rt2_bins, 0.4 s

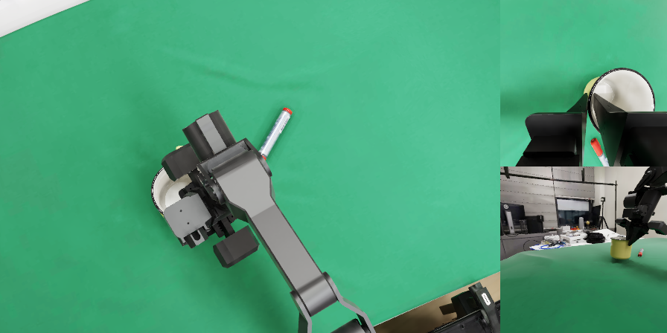R 477 105 95, 8 39 -92, 99 10 13, 6. Camera 242 135 1365, 21 -11 -97, -43 -90 1

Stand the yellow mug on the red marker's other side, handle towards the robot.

0 128 128 130 128 128 128 255
